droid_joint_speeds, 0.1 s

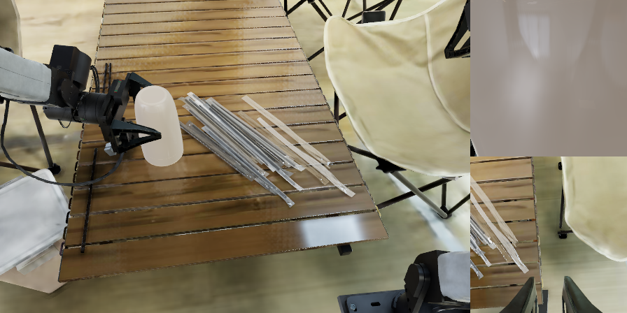R joints -13 76 97 -85 -7 -11, 270 -353 298, 45 1 -89, 0 -100 -2, 21. L joints -10 121 69 -14 87 -115, 353 77 108, -16 -99 -4, 99 -16 -2, 97. Camera -81 2 551, 59 -10 -80, -10 -99 5

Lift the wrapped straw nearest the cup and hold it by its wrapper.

[0.31, 0.23, 0.03, 0.00, -0.05, 0.09, 0.79, 0.10, -0.20, -0.04, -0.08, 0.02, -0.07, 0.00]
